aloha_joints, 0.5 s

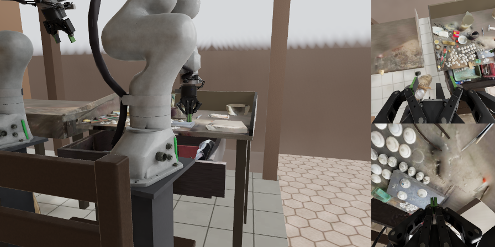R joints -2 24 13 -128 -11 150 -23, 530 -196 30, 0 0 -100, 69 -73 0, 3. L joints 5 -64 5 -161 2 126 9, 348 359 396, 49 2 -87, 0 -100 -2, 88. Camera -576 -656 261, 90 39 -21, 40 -92 0
[0.092, -1.112, 0.088, -2.806, 0.033, 2.196, 0.155, 1.00, -0.033, 0.417, 0.224, -2.237, -0.197, 2.626, -0.401, 0.04]

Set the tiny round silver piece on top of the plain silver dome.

[0.092, -1.112, 0.088, -2.806, 0.033, 2.196, 0.155, 1.00, -0.023, 0.360, 0.254, -2.230, -0.173, 2.560, -0.380, 0.00]
